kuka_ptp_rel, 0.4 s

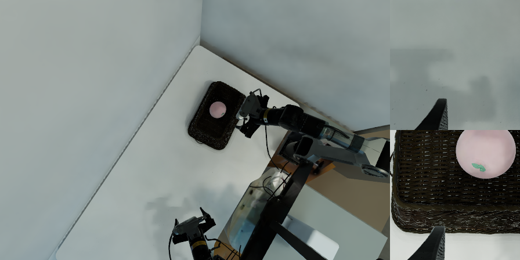R joints 5 66 -47 2 46 -3, 279 -277 208, 48 6 -87, 12 -99 0, 99. L joints -33 66 -31 5 23 -3, 244 162 151, 50 -31 -81, -54 -84 -1, 98. Camera 344 -33 1070, 7 -11 -99, -84 -55 0

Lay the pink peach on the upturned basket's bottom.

END
